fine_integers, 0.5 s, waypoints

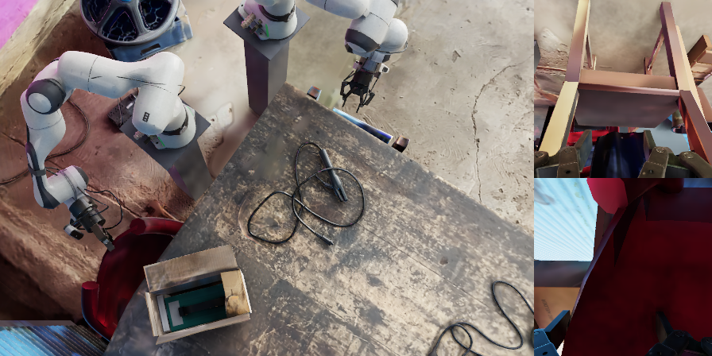R 121 -727 -61, 99 -16 1, 1 -2 -100, 88. L 372 311 -286, 24 -74 -62, 95 31 0, 57. Camera 671 -555 2015, -15 18 -97, 75 66 0
12099,-72740,-6141,-11323,13130,-13481,8780,37214,31055,-28624,13700,18874,-6632,5715

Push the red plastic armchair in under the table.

14289,-67645,-7941,-11996,13187,-12754,8780,37288,31008,-28629,13681,18886,-6609,5678
